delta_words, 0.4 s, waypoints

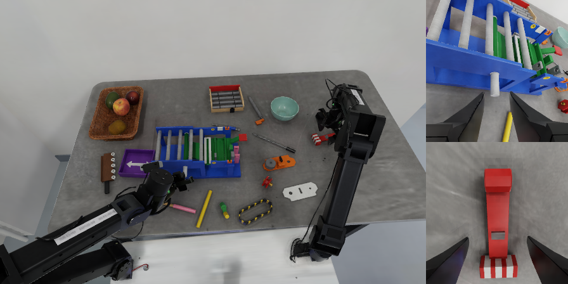R 456 844 604, 5 100 0, 22 -1 -98, 72. L -124 729 366, 27 61 74, 91 -42 2, 29. Camera 865, -1 82 57, 100 1 0

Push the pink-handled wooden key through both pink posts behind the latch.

R left 12 up 47 near 5 tipnear 2 tipright 9 close 1 L right 0 tipaway 0 close 1
